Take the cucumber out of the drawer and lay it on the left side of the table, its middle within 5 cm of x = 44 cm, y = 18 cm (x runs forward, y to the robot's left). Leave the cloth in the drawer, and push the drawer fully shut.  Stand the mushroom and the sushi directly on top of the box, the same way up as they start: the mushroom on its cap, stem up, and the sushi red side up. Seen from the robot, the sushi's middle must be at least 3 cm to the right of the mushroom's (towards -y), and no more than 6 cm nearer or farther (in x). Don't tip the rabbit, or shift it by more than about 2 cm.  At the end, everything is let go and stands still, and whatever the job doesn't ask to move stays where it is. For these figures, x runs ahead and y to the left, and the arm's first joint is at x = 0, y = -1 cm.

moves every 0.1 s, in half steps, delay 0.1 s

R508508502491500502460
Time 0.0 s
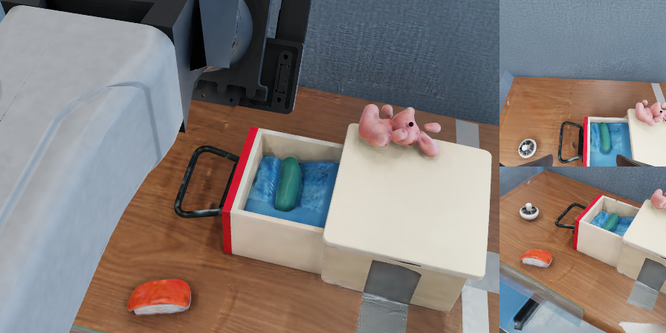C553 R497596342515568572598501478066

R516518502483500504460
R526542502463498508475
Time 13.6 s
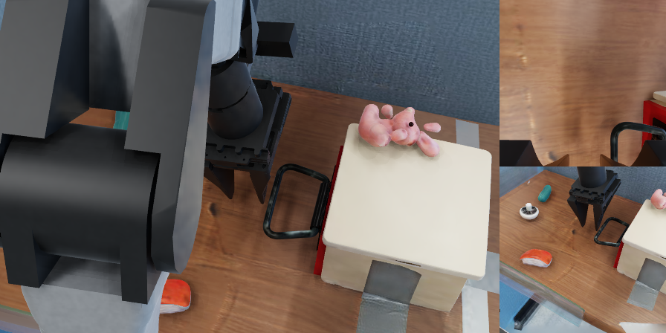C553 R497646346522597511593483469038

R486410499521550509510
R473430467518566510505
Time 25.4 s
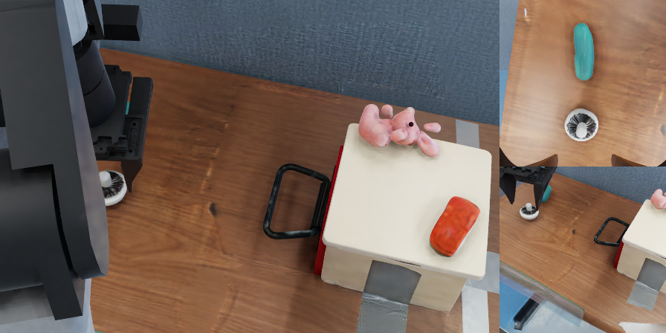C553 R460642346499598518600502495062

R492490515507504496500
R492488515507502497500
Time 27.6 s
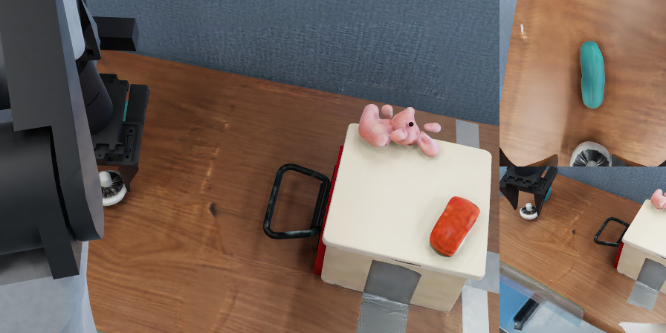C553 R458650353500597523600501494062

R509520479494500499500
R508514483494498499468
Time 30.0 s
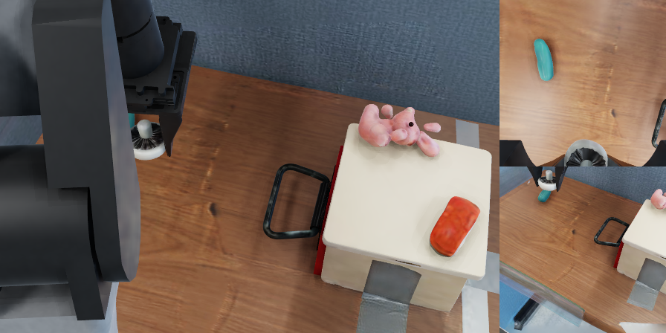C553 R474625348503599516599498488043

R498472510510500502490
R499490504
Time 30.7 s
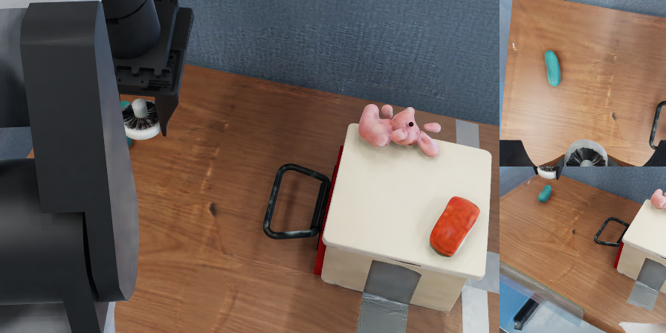C553 R474621349502598521599500488043

R500504500
R500504500
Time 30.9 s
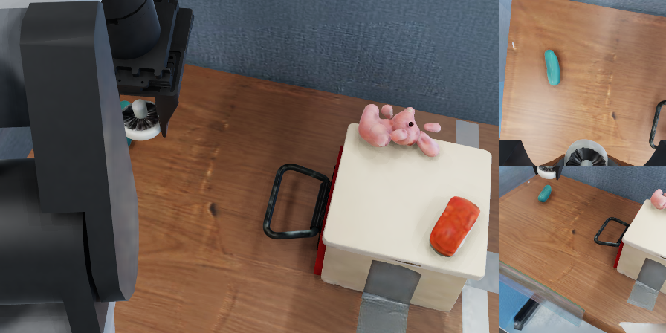C553 R474621349502598521599500488043

R500504500
R500504500
R500504500
R516512485494502501490
R532520468490504500490
R564512455490508500490
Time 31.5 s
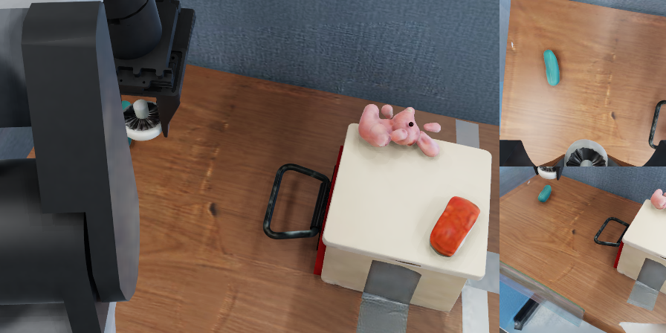C553 R476621349502598520599500487043

R585504444492510500490
R607488439498510501490
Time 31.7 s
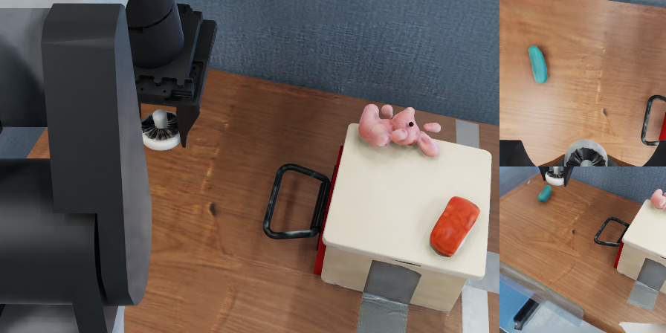C553 R483623345503599516598500482043

R615478436501510502490
R618484435500508502490
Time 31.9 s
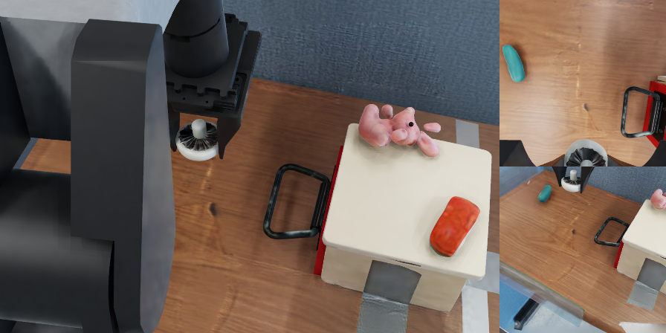C553 R496620340504598517597500475043

R616494435498506501490
R617502445498506501490
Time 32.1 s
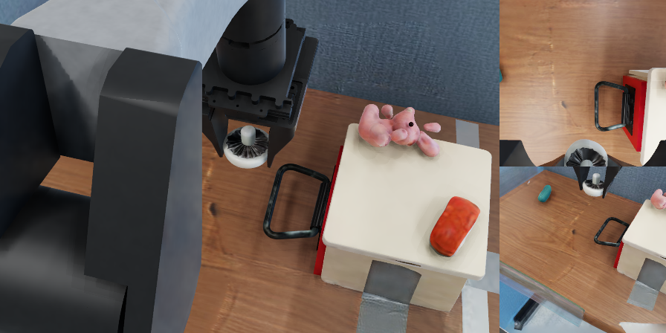C553 R505619337505598517596500471043

R620504454500504502490
R609510466502502500490
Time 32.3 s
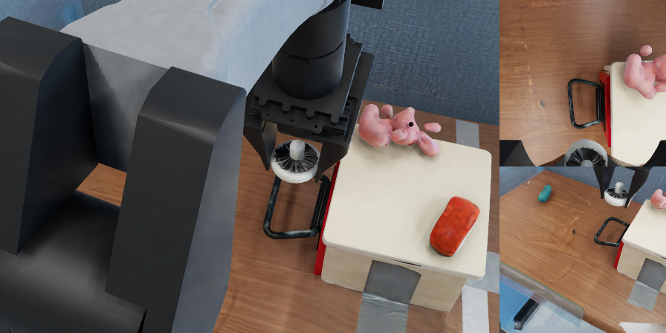C553 R516619332505599516594501466043

R598516478504500499490
R555538484
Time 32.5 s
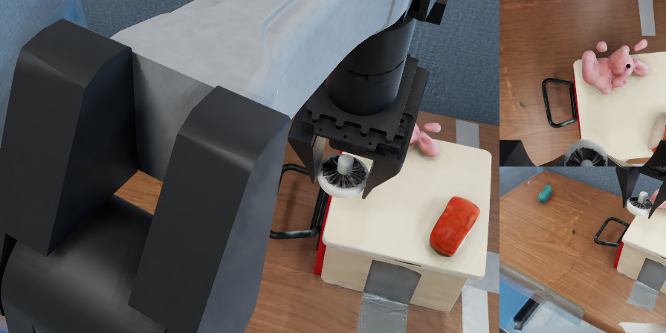C553 R525619329506598517593501463043

R522552485
R496550489499494504490
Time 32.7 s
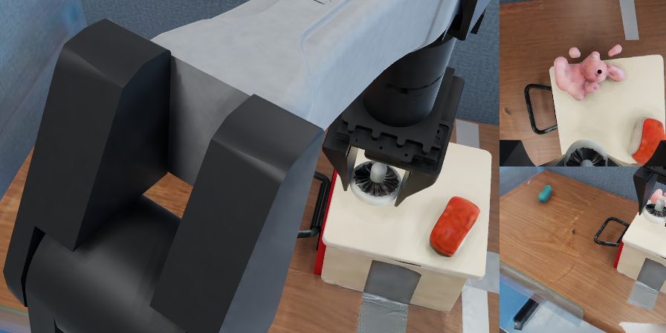C553 R530622330509597521593499464043

R487542487497496505490
R495522495
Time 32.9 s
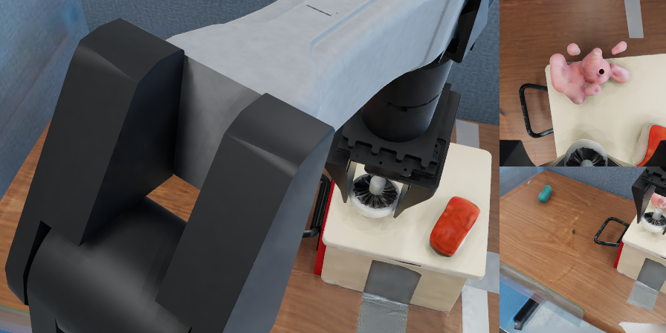C553 R529625329507598520593500464043

R494518492
R492516490
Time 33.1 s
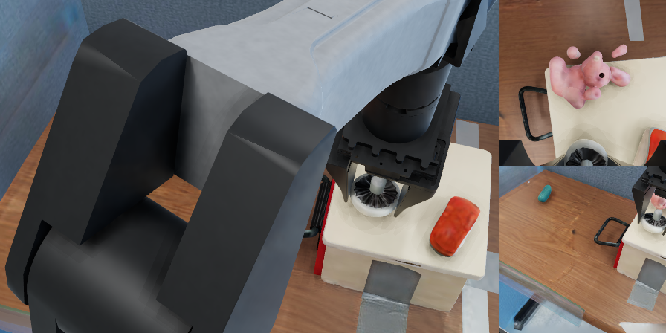C553 R529625329507598520594500465043

R492514490
R492514490
R492514490
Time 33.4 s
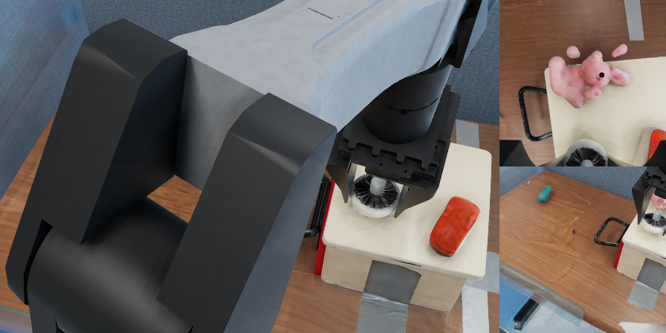C553 R529626329507598520594501465043

R494508492498498501514
R497502497500498500514
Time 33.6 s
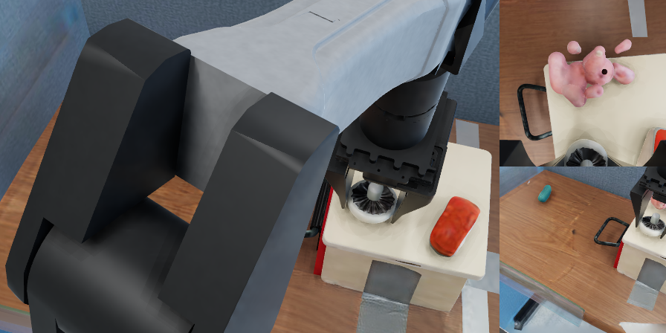C553 R528627328506598519594501465051

R495502497500498500511
hold
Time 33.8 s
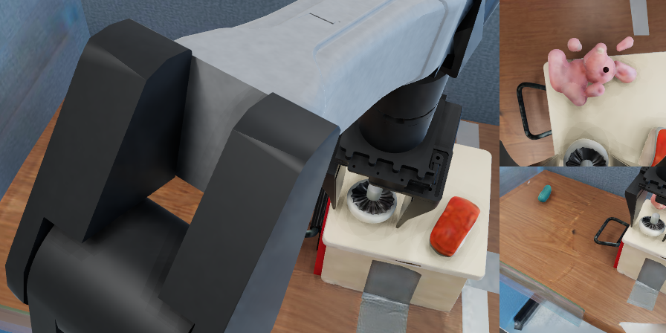C553 R528627328506598519594501465057

hold
hold
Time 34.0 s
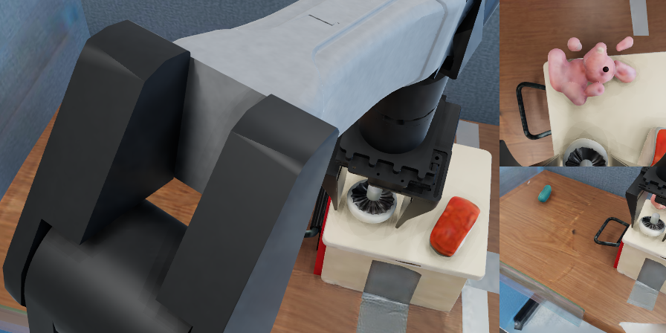C553 R528627328506598519594501466056

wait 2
R501470504
R503442507503500497500
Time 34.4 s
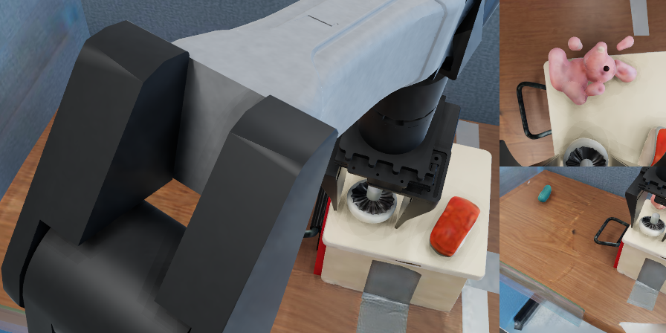C553 R528627327505598518594501466056

R505420513505500497500
R511408523508500494500
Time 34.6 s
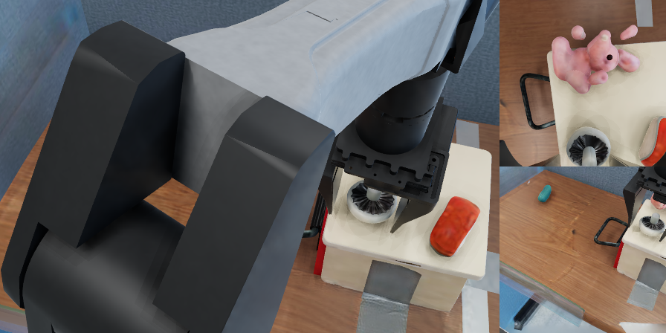C553 R527622326504599516594502466056

R499402531514498491500
R487400538519498490500
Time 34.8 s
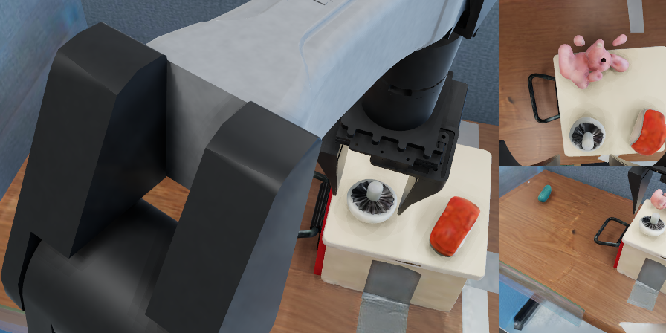C553 R527615327505598518594502466056

R473416547523496489518
R466426556527496488518
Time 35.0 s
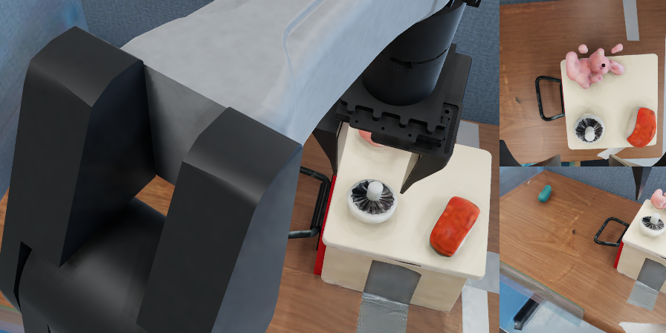C553 R525609329507597522595501468066

R473448545523500491508
R481464537517502496500
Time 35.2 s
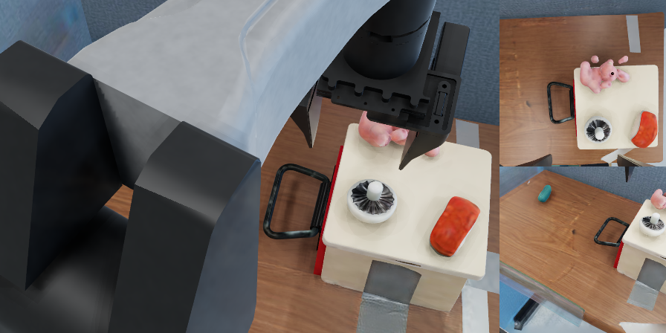C553 R522606333508596527595500470075

R492476525511504496500
R497480520509504496500
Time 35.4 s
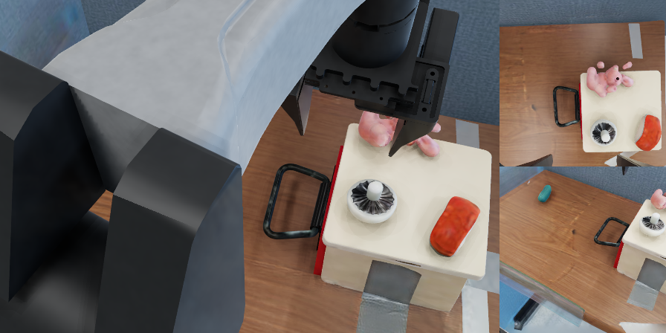C553 R521606334508595529595501469074

R500480518507502496500
R501480515507502497500
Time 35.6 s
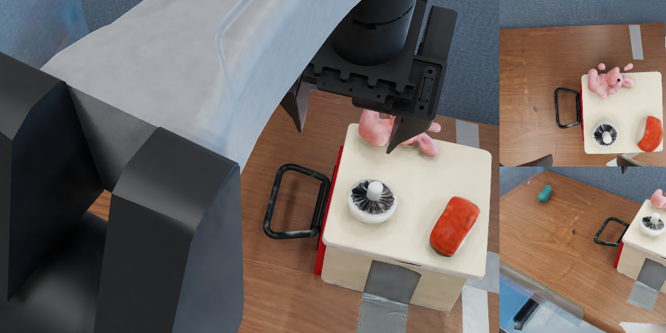C553 R521605334508595529595501469074

R501480515507502497500
R501480515507502496500
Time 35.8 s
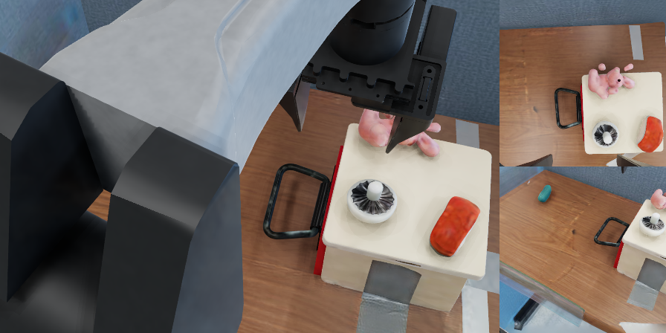C553 R521605334509595530595501469074

R501484513505502497500
R502488509
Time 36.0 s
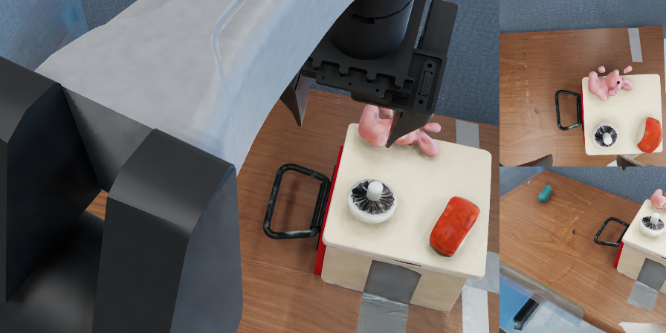C553 R521604336509595531595501469074

R503494503
hold
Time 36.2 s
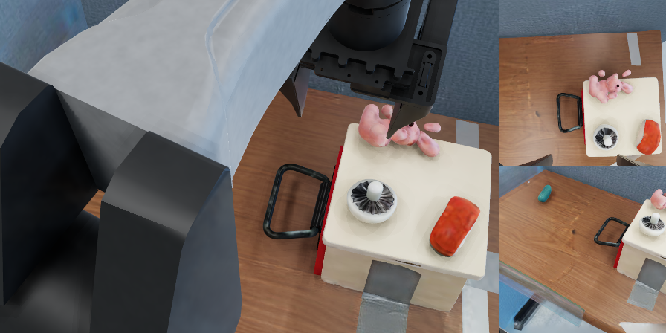C553 R521602336510594533595501468074

R501504496
R500504498
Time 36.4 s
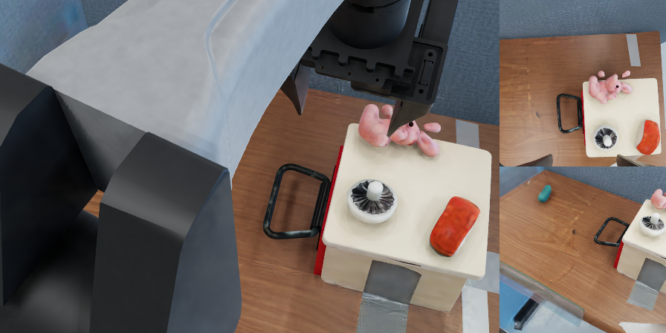C553 R521602337510594533595501468074

R500504498
R500504498
